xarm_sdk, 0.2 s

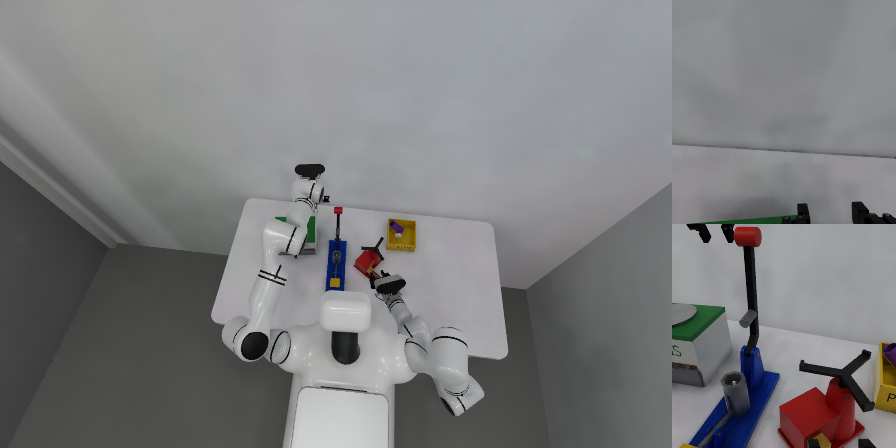R 348 -113 127, 78 24 -58, 29 -96 0, 35. L 590 127 257, 49 0 -87, 3 -100 2, 40. Camera -170 18 1379, 51 3 -86, 6 -100 0
right.set_servo_cartesian([348.0, -113.1, 127.3, -179.8, -54.4, 16.8])
right.set_gripper_position(472)
left.set_servo_cartesian([590.2, 126.9, 256.9, 178.9, -29.3, 2.4])
left.set_gripper_position(533)

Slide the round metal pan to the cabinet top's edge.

right.set_servo_cartesian([348.0, -113.2, 127.3, -179.9, -54.3, 16.9])
right.set_gripper_position(481)
left.set_servo_cartesian([592.1, 152.6, 232.7, 178.9, -29.7, 3.3])
left.set_gripper_position(529)
